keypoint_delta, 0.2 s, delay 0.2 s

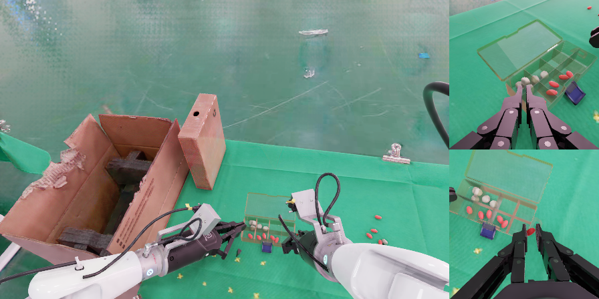R 97 669 285, -11 84 53, 98 1 18, 14. L -41 685 324, 70 52 50, 58 0 -82, 4. Camera 725, -9 75 66, 99 12 0

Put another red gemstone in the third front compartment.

R459512505501494508473494507 L499504497496504502501504495
